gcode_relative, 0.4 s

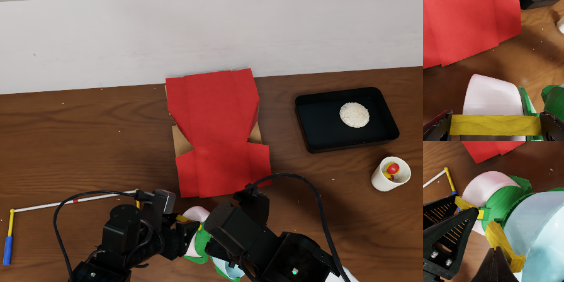R 218 -24 222, 42 31 -85, -27 -85 -44, 0. L 269 52 150, 47 -68 -56, -47 -73 49, 61. Camera 69 3 896, 47 -3 -88, -8 -100 -1

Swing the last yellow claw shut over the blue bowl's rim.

T1 G91 G1 X-2.0 Y-4.0 Z-5.7 A1.1 B-0.3 C0.3 S0.0
T2 G91 G1 X0.6 Y0.3 Z-0.1 A0.5 B-0.3 C-0.1 S48.4
